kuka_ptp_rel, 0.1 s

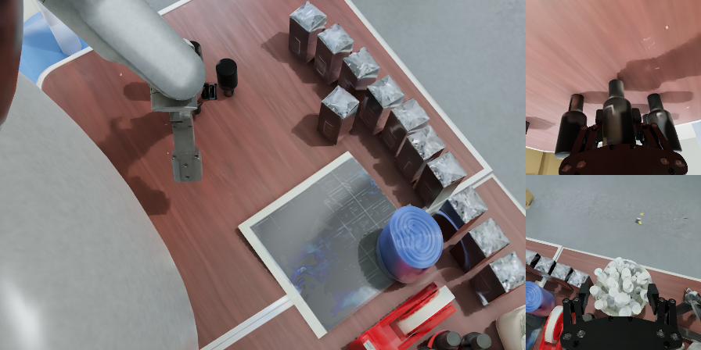R joints -1 8 26 -115 -26 52 61, 467 -327 315, 79 23 -57, 27 -96 -2, 69. L joints -49 52 104 -103 43 43 -65, 298 312 64, 20 35 -91, -87 50 0, 32. Camera 125 -184 974, 20 32 -93, 85 -53 0

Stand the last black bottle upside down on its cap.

L: PTP_REL {A1 -0.06, A2 0.01, A3 0.14, A4 -0.03, A5 -0.12, A6 0.09, A7 0.10}
L: GRIP(0.0)
